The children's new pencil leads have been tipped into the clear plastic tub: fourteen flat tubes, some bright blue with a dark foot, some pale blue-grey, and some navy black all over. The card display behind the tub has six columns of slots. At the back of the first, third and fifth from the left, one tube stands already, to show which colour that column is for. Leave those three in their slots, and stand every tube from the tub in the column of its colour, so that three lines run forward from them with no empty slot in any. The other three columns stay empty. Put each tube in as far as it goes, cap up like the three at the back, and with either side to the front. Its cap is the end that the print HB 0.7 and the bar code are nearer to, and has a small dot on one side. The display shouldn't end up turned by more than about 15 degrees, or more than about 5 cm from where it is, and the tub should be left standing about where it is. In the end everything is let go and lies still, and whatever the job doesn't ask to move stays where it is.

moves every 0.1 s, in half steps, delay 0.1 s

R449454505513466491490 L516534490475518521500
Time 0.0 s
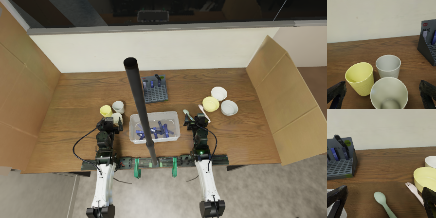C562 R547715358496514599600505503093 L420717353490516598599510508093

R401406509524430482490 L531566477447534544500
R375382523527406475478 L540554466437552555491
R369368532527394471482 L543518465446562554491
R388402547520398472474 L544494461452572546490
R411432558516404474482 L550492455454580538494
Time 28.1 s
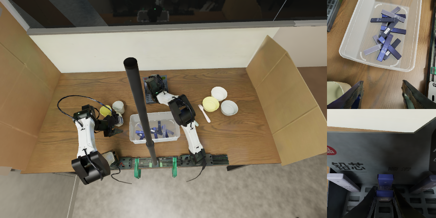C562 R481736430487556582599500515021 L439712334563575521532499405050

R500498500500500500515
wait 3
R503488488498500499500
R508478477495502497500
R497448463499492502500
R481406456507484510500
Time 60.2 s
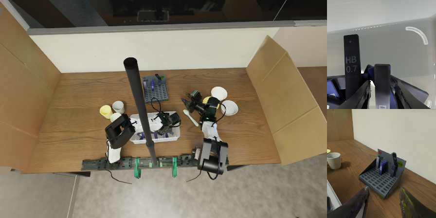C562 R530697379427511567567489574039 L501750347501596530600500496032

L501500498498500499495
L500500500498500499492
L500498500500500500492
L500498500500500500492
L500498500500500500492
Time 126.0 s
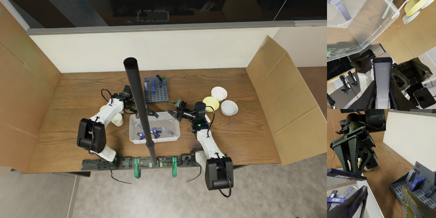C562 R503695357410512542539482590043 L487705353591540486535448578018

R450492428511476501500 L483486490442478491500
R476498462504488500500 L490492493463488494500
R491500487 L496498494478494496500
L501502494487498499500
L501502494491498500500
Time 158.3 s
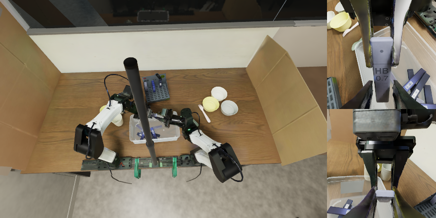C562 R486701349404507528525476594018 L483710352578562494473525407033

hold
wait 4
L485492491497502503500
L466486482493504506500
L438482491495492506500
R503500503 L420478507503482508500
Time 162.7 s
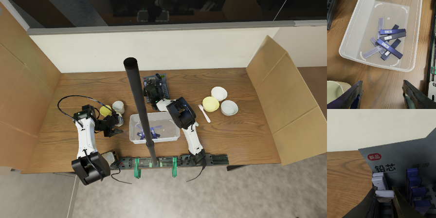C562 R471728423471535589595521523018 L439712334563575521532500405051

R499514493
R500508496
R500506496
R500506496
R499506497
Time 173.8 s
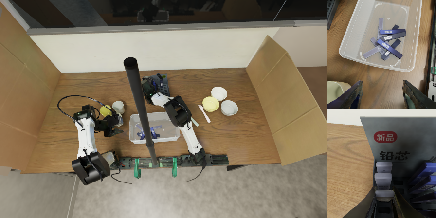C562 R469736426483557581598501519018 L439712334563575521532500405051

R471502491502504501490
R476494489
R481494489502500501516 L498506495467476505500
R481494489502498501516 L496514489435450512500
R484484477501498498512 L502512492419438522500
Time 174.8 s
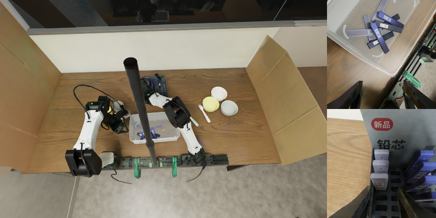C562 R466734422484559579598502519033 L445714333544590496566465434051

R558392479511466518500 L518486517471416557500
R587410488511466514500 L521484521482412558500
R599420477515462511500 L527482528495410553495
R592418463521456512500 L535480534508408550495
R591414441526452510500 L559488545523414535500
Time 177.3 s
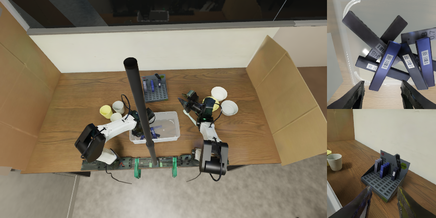C562 R525697379427510567566489574033 L466742335499600506600501506047

hold
hold
L508508502497504497500
L515516505494508493500
L512520503494508495500
L504518500491506496500
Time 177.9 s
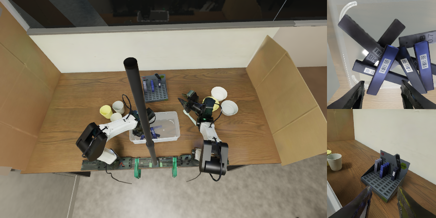C562 R525697379427510567566488574033 L467744336499600506600500505047

L501518498493504497500
L503518499495502496500
L499520497495502497500
L495518496494502499500
L493516492493500501500
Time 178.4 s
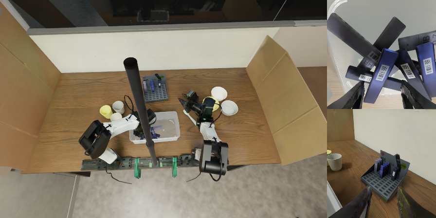C562 R525697379427510567566488574033 L467748336499600504600501503047

L493512492493500501500
L495508496494500499500
L496504498
hold
hold
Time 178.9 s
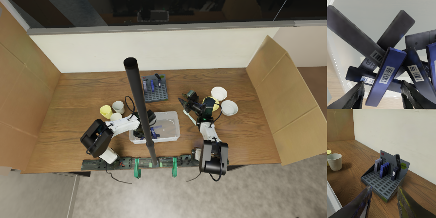C562 R525697379427510567566488574033 L466750335497600502600503503047

hold
hold
L503500499497502497495
L503500499497502497495
L503500499499500497492
L500500500501500498492
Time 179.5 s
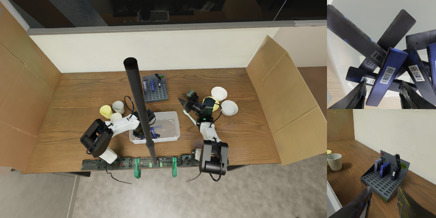C562 R525697379427510567566488574033 L466750335499600501600501503041

L500500500500500500492
L500498500500500500492
L500498500500500500492
L500498500500500500492
L500498500500500500492
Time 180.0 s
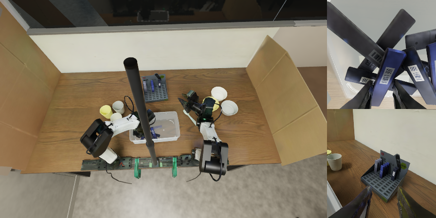C562 R525697379427510567566488574033 L466750335499600500600501503025

L499498502500500500492
L500498500500500500492
L500498500500500500492
L500498500500500500495
L500498500500500500495
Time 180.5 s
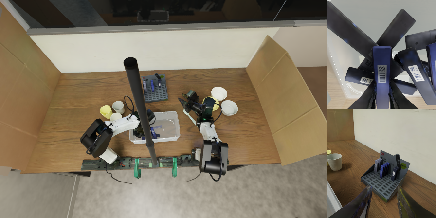C562 R525697379427510567566488574033 L466750335499600500600501503017

L500498500502500501506
hold
L503484503503500499500
L506470505503500497500
L497450497499500502500
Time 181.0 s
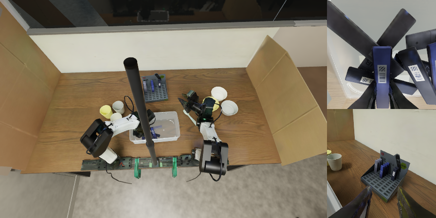C562 R525697379427510567566488574033 L466750335499600500600501503017

L491434491495500506500
L523416506495530487500
L558406527496560465500
L575412537500582447500
L573424534504596440500
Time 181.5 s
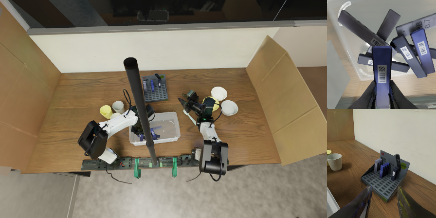C562 R525697379427510567566488574033 L467737335501600494599498488017

L561440521506602439500
L556444517512604437500
L554444516521606435500
L556444517529604432500
R478504485499494497500 L552442520539602430500
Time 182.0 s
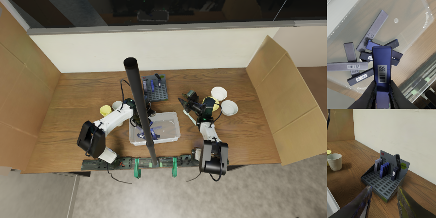C562 R525697379427510567566488574033 L475728340531594487571468437017

R457508469500486496500 L553438524545598426500
R427510444503476495505 L547432526553594428500
R407510426506468492505 L545428527560590427500
R403510411508464493506 L541424530569586428500
R407510406510462492500 L537422530573580428500
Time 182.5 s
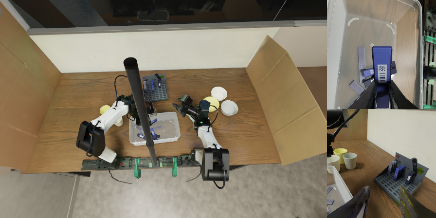C562 R513698369418511556555485582038 L480721344558580485513472405017

R416512406510464493505 L530422531573570433500
R424514407509464495500 L521424530571560438500
R441510422506472496500 L516434527558544450500
R457510436503478497500 L511444525546532462500
R475508464502488496500 L512458517530520474500
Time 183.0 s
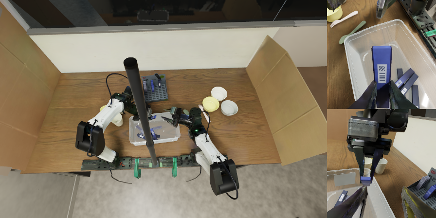C562 R498698350407509535533478592044 L482713349576564487476508403017

R487510485 L512466512520512481500
R493510497 L512474508511508485500
R494508499 L512476508508504488500
R494508499 L510476507505504489500
R494508499 L510478507505502489500
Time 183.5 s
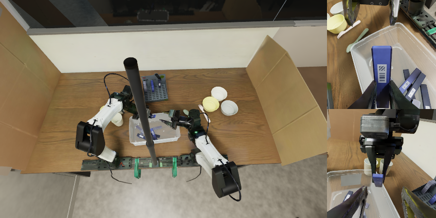C562 R496698346405509531528476593044 L482710351579560488470521407017

R496506500 L508482506504502491500
R497504501 L505488504
L503492503
L502496501
hold
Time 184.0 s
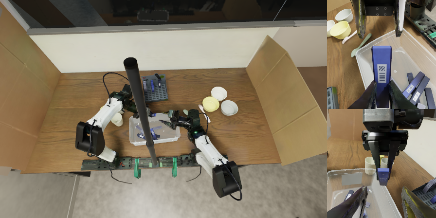C562 R495699346405511531527477593044 L483707351582556488470524408017

hold
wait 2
R490486513506506507500
R479472526512512512500
R470488521504510511500
R466514515490508507500
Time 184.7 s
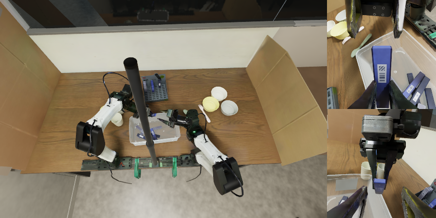C562 R492696347405505532529470591044 L483707351582556488470524408017

R469524510486504502500
R473522510487504500500
R481516507491502500500
R487506505493502501500
R493500506
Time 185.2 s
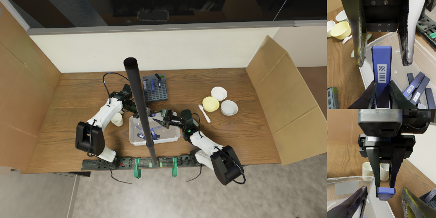C562 R485700348405507531529475592044 L483707351582556488470524408017

R497494505
R500492504
R498490504
R499490502
R499490502
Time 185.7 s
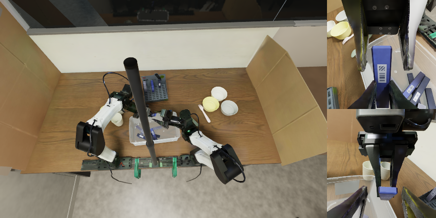C562 R485701348405508532529476593044 L483707351582556488470524408017

R501490503501500503491
R499490502501500503491
R499492502501500503482
R499494502502500501482
R499496502500500500482
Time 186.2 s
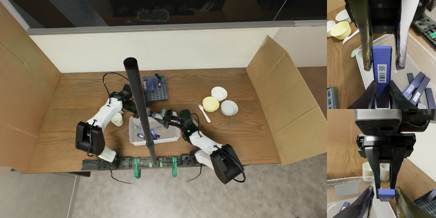C562 R485700349406507532530477593024 L483707351582556488470524408017

R500496500500500500486
R500496500502498501487
R500496500502498501492
R500498500500498500492
R498498499500498500492
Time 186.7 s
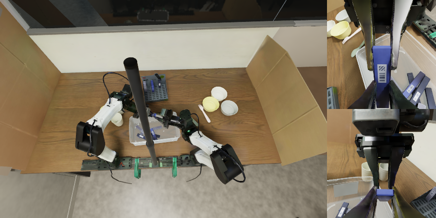C562 R485700349406507533530477592018 L483707352582556488470524408017

hold
hold
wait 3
R499496497
hold
R501496498
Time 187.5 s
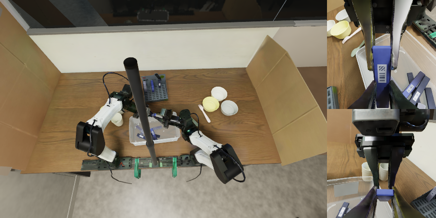C562 R485700349406507532530477593018 L483707352582556488471524407017

R501496498
R499496497
R499496497
hold
L500500500500500500523
L500500500500500500523
L499498502500500500512
R505508504 L501498503
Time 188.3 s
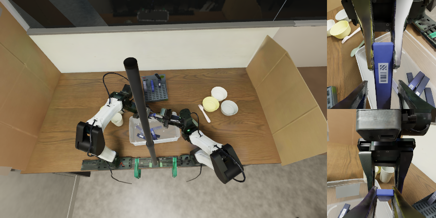C562 R484699348405506530528477593018 L483708351582556488471524407039

R505508504
R505508504
R505508504
R503508503
R504508502 L483492494497502503500
R504508502 L466488488493504506500
R502508501 L439486498496492509500
R503510503 L419490513503480512500
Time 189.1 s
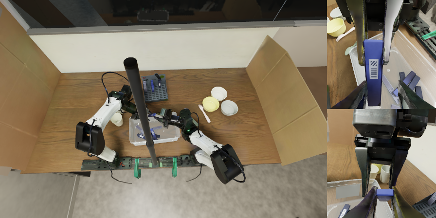C562 R484698348405506530528476593018 L480707349580557485471517406039

R508516550480528500490 L396502500499468517505
R511520595464550501490 L385504482497462521505
R508522636452566504490 L379516457489454524506
R503506660450574508490 L378528444484450526500
R501502664455576512490 L388534433480448524506
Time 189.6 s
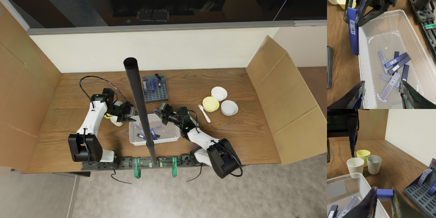C562 R486704359413514547545488588018 L460706348577564501493510401046

R503508660458576514490 L398536431479446521500
R507520651463576514490 L425532443484454515500
R508524640466574515490 L446528455490464511500
R508526630475572515490 L471520471493480506500
R507530618480568515490 L486512483494490504500
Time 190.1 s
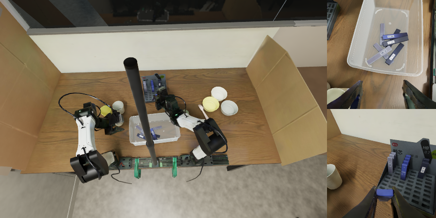C562 R486710391446530578584512554018 L440711336564574521529502404051

R504536605485560513490 L496508489495496502500
R500536595488554512490 L498508490
R486536582493540510490 L498506490
R474534574496526509490 L500506491
R473532558497514505490 L499504493
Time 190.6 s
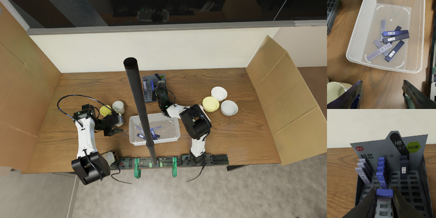C562 R487720411474537589596518520018 L439712335563575522531501405051

R475528545498508504490 L500504496
R479518530
R481514522
R484512515
R483514512
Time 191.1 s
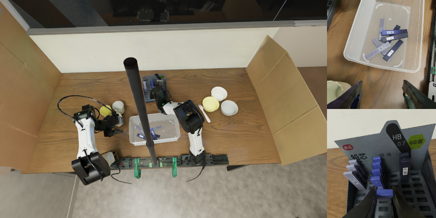C562 R485726417479538590597519515018 L439712334563575521532500405051

R484514510
R486518507
R486520502
R487522500
R488526497
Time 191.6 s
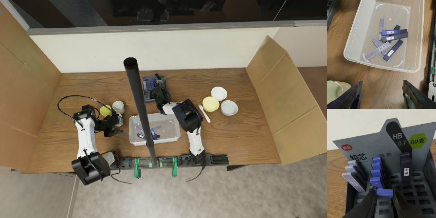C562 R485727418479536591597520515018 L439712334563575521532500405051

R489530495
R490530493
R490530493
R488530492
R490528493
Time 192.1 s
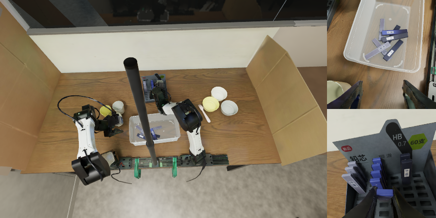C562 R485728418479535591597520515018 L439712334563575521532500405051

R490528493
R490522493
R493512497
R495508497
R496508498
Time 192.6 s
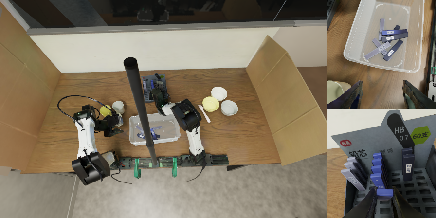C562 R484730417479536591597520515018 L439712334563575521532500405051

R496508498
R496508498
R496506498
R496508498
R496506498
R496506498
R498506499
R498506499
R500506500
R500506500
R500504500
R498504499
R498504499
R500504500
R500504500
R500504500
R498504499
hold
R498500499
R499498497497496501490
R500498491
R500496487
R500496487
R500500485
R508498488499500497490
R513498491501502494490
R517496492503504488490
R523494493505506485490
R521496492505504480490
R523496493506504478490
R519502493504500482490
R512508492501498487490
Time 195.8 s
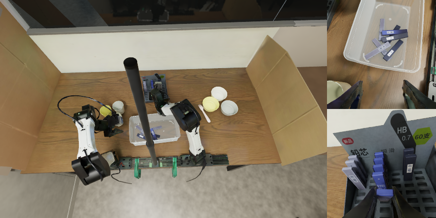C562 R483730417479536591597516516018 L439712334563575521532500405051

R514508493500498491490
R514508493500500491490
R516506494500500491490
R516506494500500491490
R516506494500500491490
R518506495500502491490
R516506494499502493490
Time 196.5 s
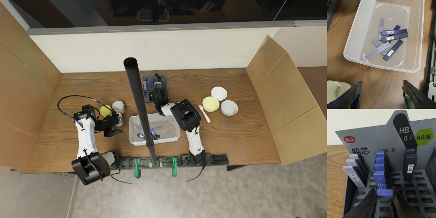C562 R483730417479536591598514517018 L439712334563575521532500405051

R515506496
R512502497
R506494501
R505490503
R505490503
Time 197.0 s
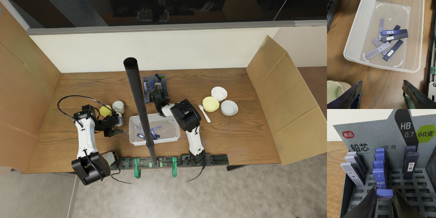C562 R483732416479537590598511518018 L439712334563575521532500405051

R505490503
R504490502
R504490502
R504490502
R504492502
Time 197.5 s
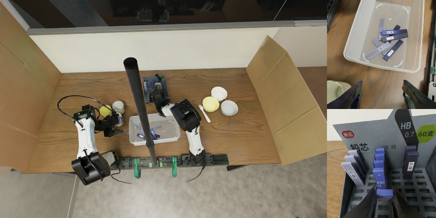C562 R484732415479537590598511518018 L439712334563575521532500405051

R503490503
R503492503
R503492503
R501506503497502497490
R502520501493502492490
R497518507487500490490
R490518511483498485490
R487518514479498484490
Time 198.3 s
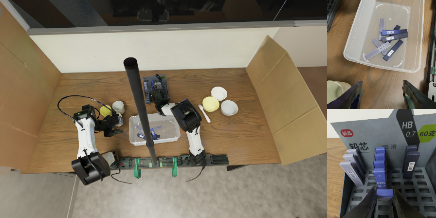C562 R484732416481542589598508517018 L439712334563575521532500405051

R486518516477498483490
R483514518482500487490
R477502527490500493490
R475500526
R476500522
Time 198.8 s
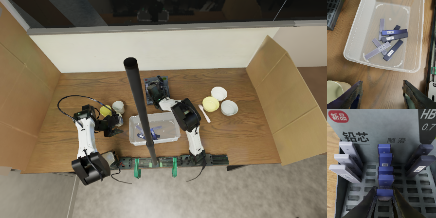C562 R484735416488558581599498516018 L439712334563575521532500405051

R479498521506500505490
R477496520506498507490
R477498520506498507490
R477498520506498507490
R477498520506498507490
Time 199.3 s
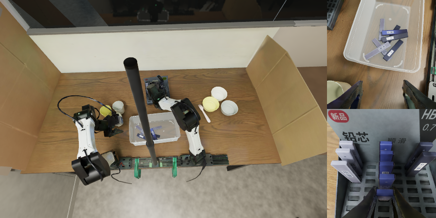C562 R484735416489558580599497515018 L439712334563575521532500405051

R478498519504498506490
R478498519504498506490
R481498513504498506490
R483498508502496505490
R488498503
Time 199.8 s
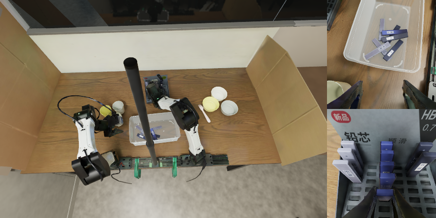C562 R483735419489557582599498515018 L439712334563575521532500405051

R489498499
R492498498
R494498499
R494498499
R494498499
R494498499
R496498500
